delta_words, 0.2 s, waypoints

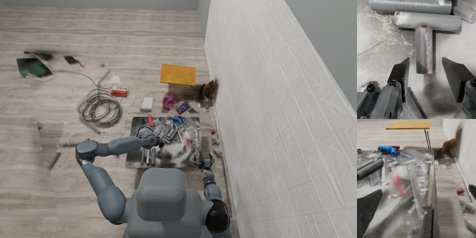R 178 1284 485, -12 32 94, 99 1 12, 101. L -121 1353 588, 16 94 30, 88 0 -47, 40. Camera 1403, 1 86 51, 100 -1 0

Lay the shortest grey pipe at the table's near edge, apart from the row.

L right 1 down 5 away 3 tipaway 0 open 1
